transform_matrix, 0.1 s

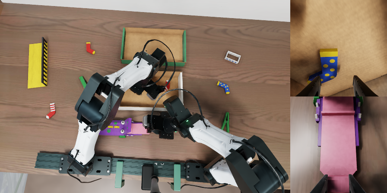R 164 -9 36, -3 61 -79, 100 4 -1, 22. L 342 75 37, 4 24 -97, -88 47 8, 36. Camera 10 23 925, 31 1 -95, 6 -100 1
right matrix: -0.027 0.999 -0.034 0.164 0.789 0.042 0.612 -0.009 0.613 -0.011 -0.790 0.036; gripper: 0.022
left matrix: -0.476 -0.878 0.040 0.342 -0.850 0.471 0.236 0.075 -0.226 0.079 -0.971 0.037; gripper: 0.036

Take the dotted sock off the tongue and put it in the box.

right matrix: -0.008 0.999 -0.034 0.165 0.793 0.027 0.608 0.005 0.609 -0.022 -0.793 0.033; gripper: 0.000
left matrix: -0.463 -0.881 0.099 0.351 -0.860 0.473 0.193 0.067 -0.217 0.005 -0.976 0.076
